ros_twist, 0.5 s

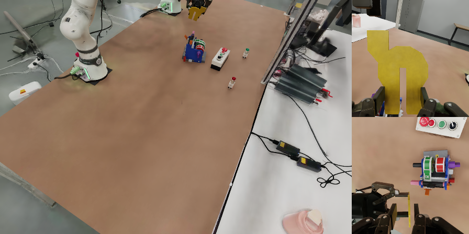R 489 -21 382, -29 33 -90, 20 -90 -39, 32. L 403 15 277, 20 -90 -40, -93 -30 21, 59. Camera 859 -1163 863, -24 55 -80, 88 47 6

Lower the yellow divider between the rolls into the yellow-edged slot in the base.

right_twist: {linear: {x: -0.004, y: -0.001, z: -0.011}, angular: {x: 0.04, y: 0.01, z: 0.02}}
right_gripper: {position: 0.032}
left_twist: {linear: {x: 0.002, y: 0.000, z: 0.000}, angular: {x: 0.00, y: 0.00, z: 0.00}}
left_gripper: {position: 0.018}
